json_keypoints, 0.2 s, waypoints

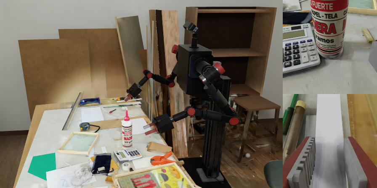R 480 -298 43, 70 10 -70, 14 -99 0, 22. L 392 412 114, 93 2 -37, 2 -100 -2, 70. Camera 570 1776 849, -10 -93 -34, -99 11 0
{"right": {"points": [396.1, -309.1, 127.3, 477.6, -276.8, 42.6, 483.3, -318.4, 42.7]}, "left": {"points": [280.4, 409.4, 158.6, 392.8, 367.3, 113.4, 391.2, 457.3, 115.5]}}

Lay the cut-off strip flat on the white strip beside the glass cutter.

{"right": {"points": [396.6, -307.7, 124.8, 477.9, -278.2, 39.6, 483.0, -315.1, 39.8]}, "left": {"points": [280.3, 409.4, 158.9, 392.7, 367.4, 113.8, 391.1, 457.3, 115.9]}}
